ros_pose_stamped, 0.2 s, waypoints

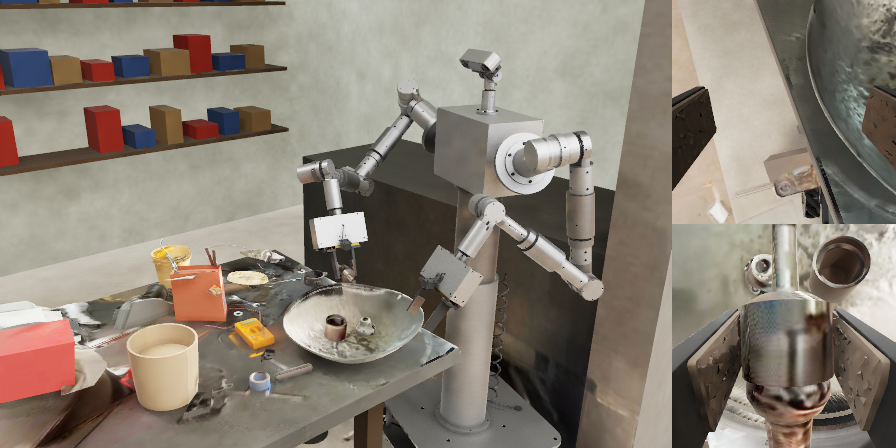R 445 111 151, -2 41 -91, 100 4 -1, 41. L 377 438 167, 58 -1 -82, 0 -100 1, 78. Camera 1018 1616 884, -32 -88 -34, -94 34 0
right_pose: {position: {x: 0.4454, y: 0.1107, z: 0.1509}, orientation: {x: -0.679, y: -0.703, z: -0.145, w: 0.154}}
right_gripper: {position: 0.0411}
left_pose: {position: {x: 0.3766, y: 0.4377, z: 0.1667}, orientation: {x: 0.953, y: 0.001, z: 0.302, w: 0.005}}
left_gripper: {position: 0.0779}

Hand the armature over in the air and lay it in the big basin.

right_pose: {position: {x: 0.4457, y: 0.1104, z: 0.1506}, orientation: {x: -0.678, y: -0.704, z: -0.145, w: 0.154}}
right_gripper: {position: 0.0000}
left_pose: {position: {x: 0.3781, y: 0.4344, z: 0.1653}, orientation: {x: 0.954, y: -0.007, z: 0.301, w: 0.007}}
